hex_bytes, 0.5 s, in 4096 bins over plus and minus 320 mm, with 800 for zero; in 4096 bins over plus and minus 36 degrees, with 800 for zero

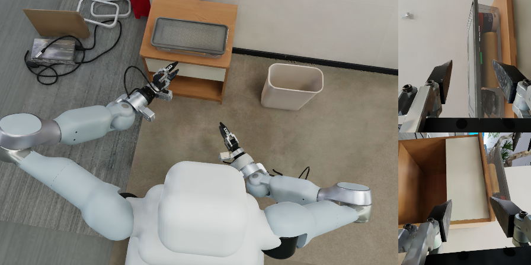R 107 1193 411, -50 0 87, 0 -100 0, 49. L -79 1012 594, 65 8 75, -2 99 -10, 49. Camera 1549, 1 95 31, 100 -1 0

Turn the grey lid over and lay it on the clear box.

8008008008008008008298077FB7CB800800800822
